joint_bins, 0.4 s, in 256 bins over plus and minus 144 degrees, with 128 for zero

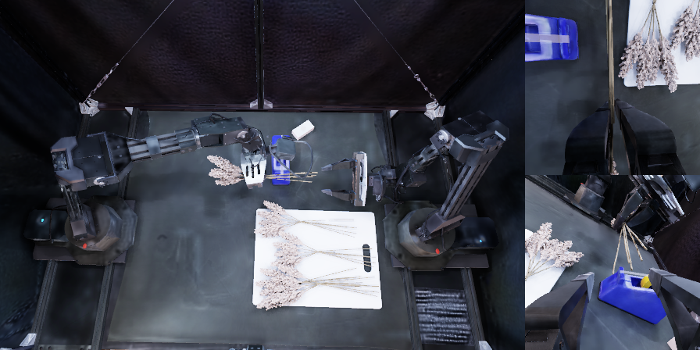R joints -67 19 69 -68 -92 -31, 133 -186 117, -5 100 2, 84 3 55, 54. L joints 24 23 -9 -19 67 22, 130 -2 118, -21 -26 -94, -97 -7 24, 1. Camera -168 -18 971, 34 1 -94, 2 -100 0

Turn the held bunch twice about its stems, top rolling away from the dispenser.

128 130 128 128 127 198 255 112 127 136 172 124 98 0
